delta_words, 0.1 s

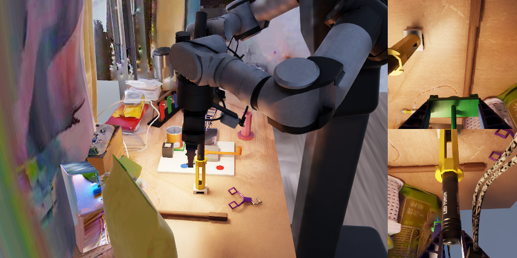R 20 562 960, -7 78 -62, 99 0 -12, 20. L -8 590 860, 0 100 0, -2 0 -100, 48. Camera 759, 0 51 86, 100 0 0

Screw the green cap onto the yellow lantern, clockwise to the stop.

R down 1 near 6 tipaway 3 close 20 L right 0 tipaway 0 close 43
